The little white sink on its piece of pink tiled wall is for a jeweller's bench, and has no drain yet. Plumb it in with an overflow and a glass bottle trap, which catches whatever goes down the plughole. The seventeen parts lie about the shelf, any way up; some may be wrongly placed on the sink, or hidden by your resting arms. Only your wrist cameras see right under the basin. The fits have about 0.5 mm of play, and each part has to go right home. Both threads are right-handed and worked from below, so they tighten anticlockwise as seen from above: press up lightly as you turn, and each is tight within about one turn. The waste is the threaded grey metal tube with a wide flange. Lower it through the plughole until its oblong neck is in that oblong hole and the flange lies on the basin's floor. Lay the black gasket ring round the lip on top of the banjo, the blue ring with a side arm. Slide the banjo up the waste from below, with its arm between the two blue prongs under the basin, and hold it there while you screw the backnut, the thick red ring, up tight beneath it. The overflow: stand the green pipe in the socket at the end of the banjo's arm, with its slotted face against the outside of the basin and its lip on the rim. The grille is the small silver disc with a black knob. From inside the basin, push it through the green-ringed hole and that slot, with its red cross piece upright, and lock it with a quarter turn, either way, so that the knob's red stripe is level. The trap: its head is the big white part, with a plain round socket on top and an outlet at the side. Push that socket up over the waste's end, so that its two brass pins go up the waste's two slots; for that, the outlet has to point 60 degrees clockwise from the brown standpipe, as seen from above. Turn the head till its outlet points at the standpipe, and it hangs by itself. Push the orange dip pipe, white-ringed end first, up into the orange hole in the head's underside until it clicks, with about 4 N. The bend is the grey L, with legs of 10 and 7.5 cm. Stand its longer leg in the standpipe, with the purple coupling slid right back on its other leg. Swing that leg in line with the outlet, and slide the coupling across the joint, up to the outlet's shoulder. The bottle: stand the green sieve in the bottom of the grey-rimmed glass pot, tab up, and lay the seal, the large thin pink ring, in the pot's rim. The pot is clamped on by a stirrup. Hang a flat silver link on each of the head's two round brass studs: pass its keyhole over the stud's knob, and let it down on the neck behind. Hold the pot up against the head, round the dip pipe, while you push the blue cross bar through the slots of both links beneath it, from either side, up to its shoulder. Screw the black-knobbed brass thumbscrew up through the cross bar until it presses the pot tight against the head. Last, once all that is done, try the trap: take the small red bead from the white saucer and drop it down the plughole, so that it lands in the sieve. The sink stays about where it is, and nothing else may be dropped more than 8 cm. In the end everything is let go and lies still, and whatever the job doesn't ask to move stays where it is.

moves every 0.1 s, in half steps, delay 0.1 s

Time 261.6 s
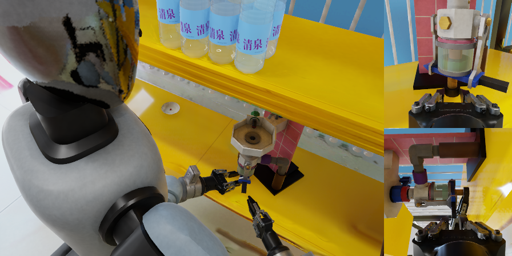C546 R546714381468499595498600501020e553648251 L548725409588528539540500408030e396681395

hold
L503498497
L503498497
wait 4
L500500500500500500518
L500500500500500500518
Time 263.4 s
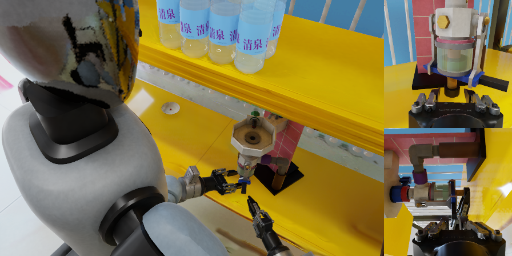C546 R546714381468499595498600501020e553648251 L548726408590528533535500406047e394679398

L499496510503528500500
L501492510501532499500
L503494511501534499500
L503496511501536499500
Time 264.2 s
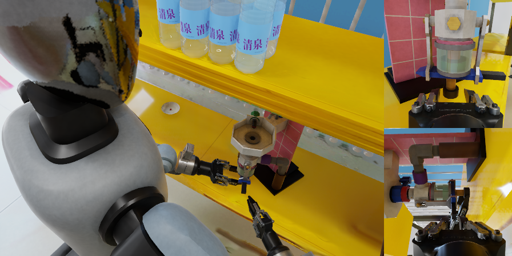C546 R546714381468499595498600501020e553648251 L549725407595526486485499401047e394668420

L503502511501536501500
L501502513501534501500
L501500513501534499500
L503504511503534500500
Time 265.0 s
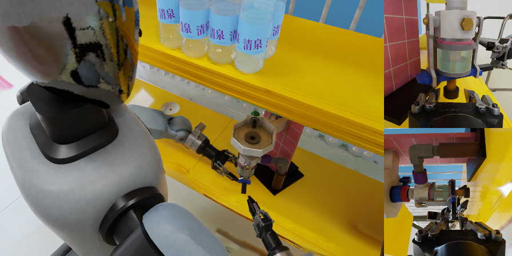C546 R546714381468499595498600501020e553648251 L548725406574526438436499423047e415665432

L506502511503534500500
L504502513503534500500
L504500510501534501500
L504502510501532501500
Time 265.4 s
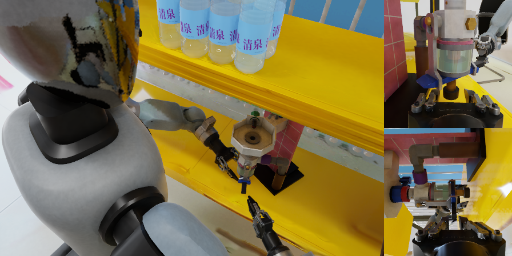C546 R546714381468499595498600501020e553648251 L548725406555526421418499443047e433664434

L503502511501528501500
L500504511500524503500
L500502511500514500500
L504500510500506500500
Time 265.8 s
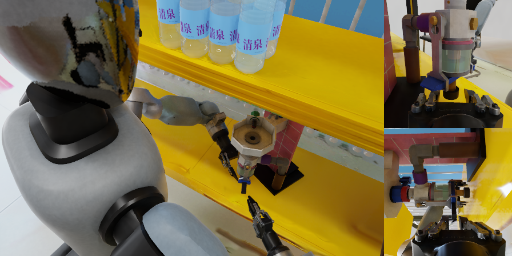C546 R546714381468499595498600501020e553648251 L549724406540525412409500458047e449661434

L496504507501504501476
L493506504503504503476
L496500501500500500484
L497500503501500501494
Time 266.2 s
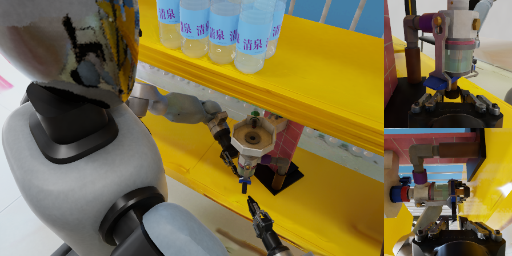C546 R546714381468499595498600501020e553648251 L548725406539525411409499459030e453658435

L497500503500500500494
L499500501500500500494
L500500503500500500504
hold
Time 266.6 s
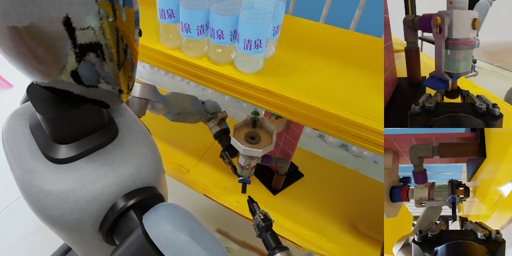C546 R546714381468499595498600501020e553648251 L548725407539526412409499460030e452658435

L499500499500498500500
L497500497500494500500
L494498497500486500500
L494498494500480500500
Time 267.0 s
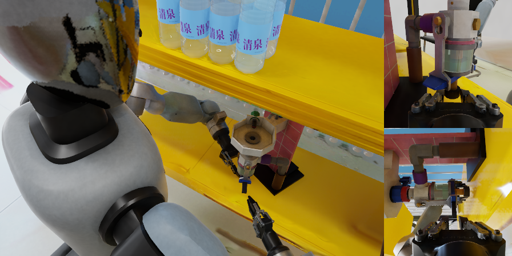C546 R546714381468499595498600501020e553648251 L549725408545526414411500454030e446658437

L492498491500476500500
L493498487499470499500
L493498490497468500500
L492498489499468501500
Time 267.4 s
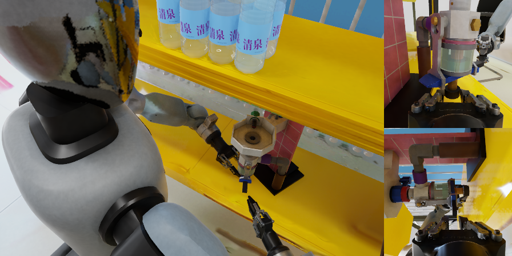C546 R546714381468499595498600501020e553648251 L549725408563526427424500435030e428658440

L494498489500466500500
L493498490499466499500
L493498487497468500500
L496498490499468501500
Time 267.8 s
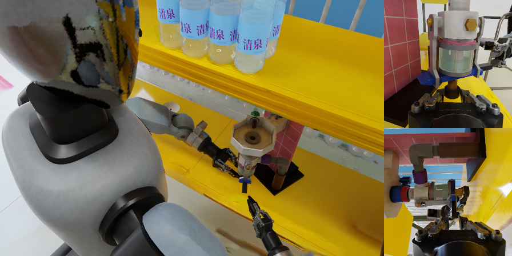C546 R546714381468499595498600501020e553648251 L549725408580526446444500417030e413658439

L496498490499466501500
L496498490497466500500
L496498490497466500500
L496498493500466500500
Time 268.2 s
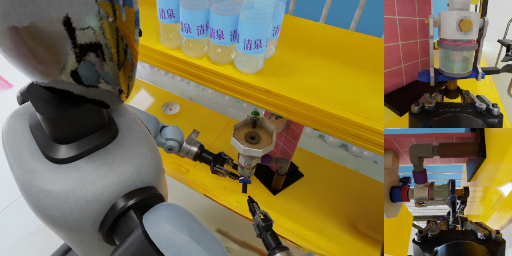C546 R546714381468499595498600501020e553648251 L549725408591526468467500405030e403659436

L497498491500466500500
L497498491497466500500
L499498490497466500500
L500500492499466501500
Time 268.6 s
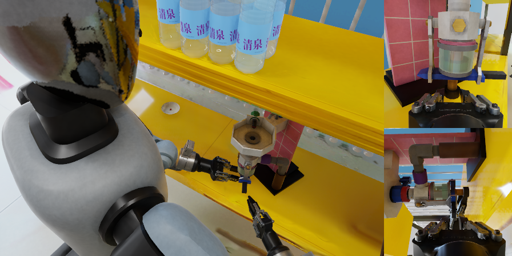C546 R546714381468499595498600501020e553648251 L549724409596526494493501400030e398663430

L500500492497466500500
L499500493497464500500
L499500496497464500500
L500500494497466500500
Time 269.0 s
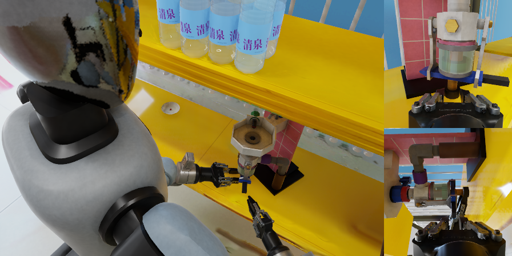C546 R546714381468499595498600501020e553648251 L549724409595526519520500402030e398670421

L500500497500472500500
L500500497500476500500
L500500500500484500500
L500500500500490500500
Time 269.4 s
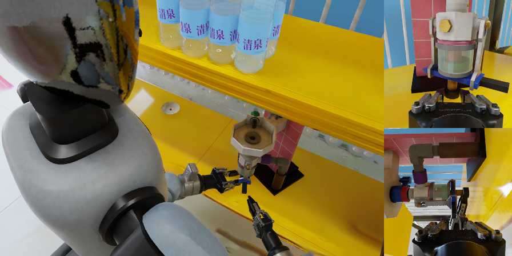C546 R546714381468499595498600501020e553648251 L549724408590526535537500407030e400676413

L499500504
hold
hold
hold
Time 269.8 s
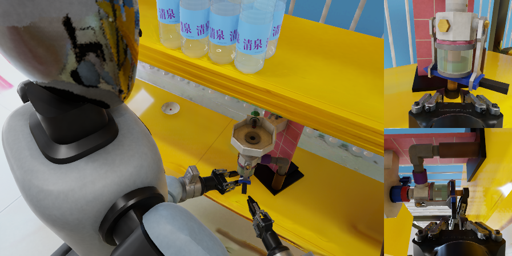C546 R546714381468499595498600501020e553648251 L548724409589526538539501408030e401677411

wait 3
L500500500500500500518
L500500500500500500518
L500500500500500500513
hold
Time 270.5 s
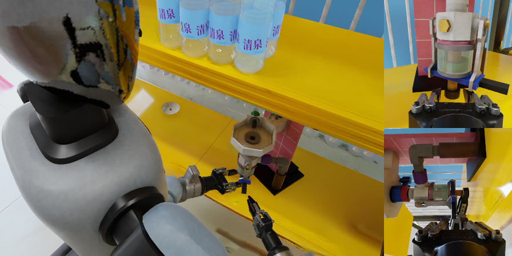C546 R546714381468499595498600501020e553648251 L548724409589526538539501408046e401677411

hold
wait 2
L501500501500504500500
L500500503500508500500
L499500507500514500500
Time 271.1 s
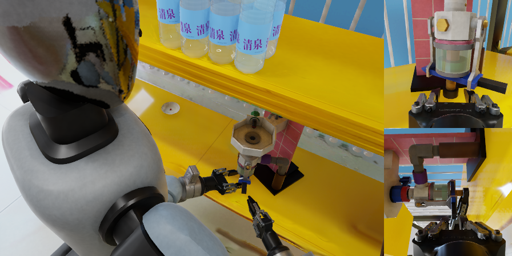C546 R546714381468499595498600501020e553648251 L548725409590526535536501407046e400675413

L501498504500520500500
L500496506500528500500
L501496504500534500500
L500496508503536500500
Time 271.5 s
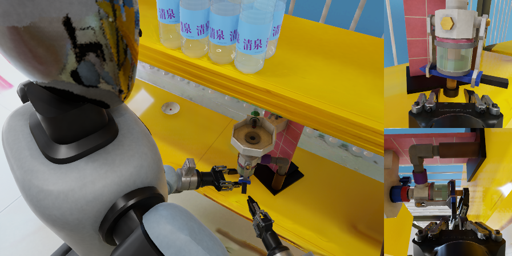C546 R546714381468499595498600501020e553648251 L548725408595527516517500401046e398670421

L501498507501536499500
L501502507500536500500
L500504506501536501500
L500500508503536500500
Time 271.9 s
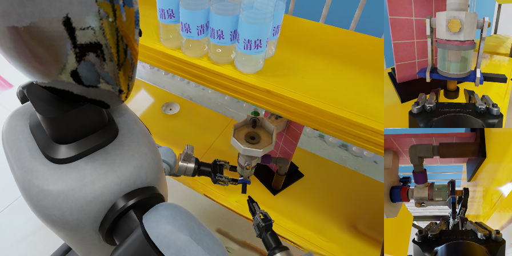C546 R546714381468499595498600501020e553648251 L549724408596526490490499401046e398662430

L500502508503536500500
L501504510501536501500
L501504510501536501500
L500502511501534499500
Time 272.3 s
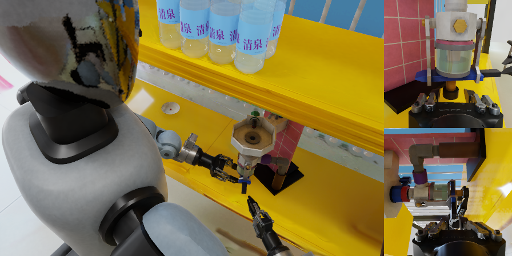C546 R546714381468499595498600501020e553648251 L549724407589526464463500407046e403659436

L501502510500534500500
L501504507501528501500
L503500509501522501500
L499502501500516500500
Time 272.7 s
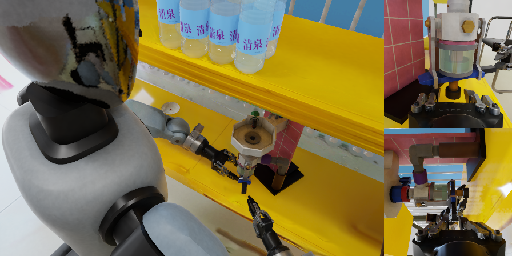C546 R546714381468499595498600501020e553648251 L548724407579526445443499418046e411658439

L501500501500510500500
L497502500500506500477
L500500500500502500477
L499502499500500500484
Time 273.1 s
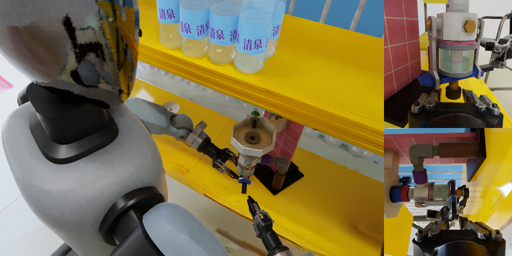C546 R546714381468499595498600501020e553648251 L549724408577526442440500420030e414658439

L499500499500500500494
L499500499500502500494
L499500499500502500494
L500500500500500500504
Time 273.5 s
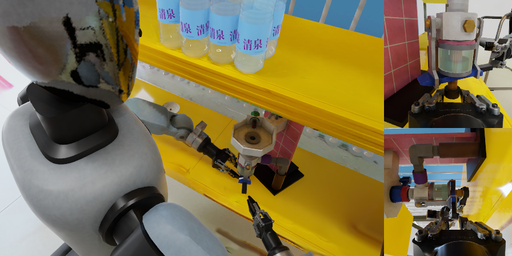C546 R546714381468499595498600501020e553648251 L549724407577526442439500420030e414658439

hold
L499500499500496500500
L497500497499494501500
L496500496499488501500
L499500499500478500500
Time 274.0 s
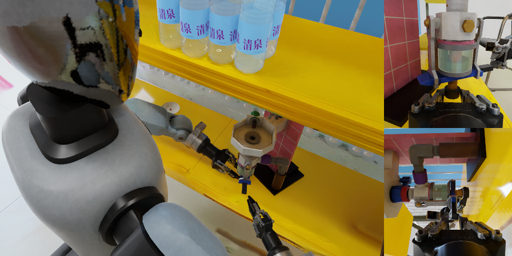C546 R546714381468499595498600501020e553648251 L549724408580526446444500417030e411658438

L496498496500472500500
L496498493500468500500
L496498493500464500500
L497498491497464500500
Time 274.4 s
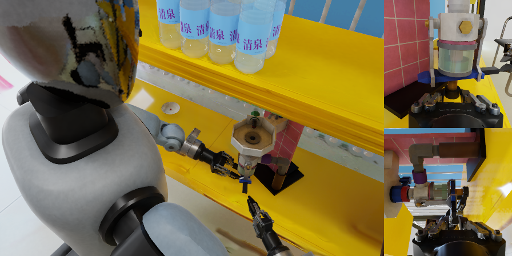C546 R546714381468499595498600501020e553648251 L549724408591526467465501406030e403659436

L496498493497466500500
L497498494499464501500
L499498493499464501500
L499498493499464499500
